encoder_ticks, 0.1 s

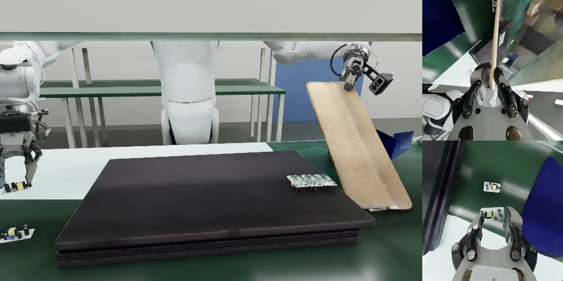R joints -45 -30 38 -81 -28 -3 39, 541 -374 81, 59 17 -79, 34 -94 6, 44. L joints 121 -48 -141 -100 -34 41 -66, 311 487 234, 66 -48 -58, 66 0 75, 6. Camera 1114 -11 353, -94 10 -31, 10 99 0
1540,1704,2481,1131,1728,2014,2492,44,3429,1506,443,908,1659,2513,1295,6

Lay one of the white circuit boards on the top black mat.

1531,1708,2499,1119,1725,2016,2499,0,3466,1480,415,890,1666,2503,1281,0
